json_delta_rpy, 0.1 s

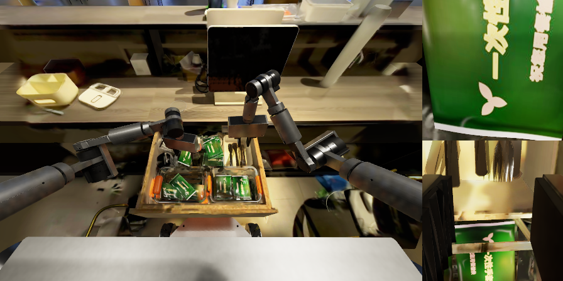R 524 -150 22, 0 -9 -100, 0 -100 9, 31. L 514 132 -71, 0 1 -100, -20 -98 -1, 72. Base. Head 0 57. Camera 174 -1 585, 54 0 -84, 0 -100 0

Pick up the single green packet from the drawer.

{"right": {"grip": 0.47}}
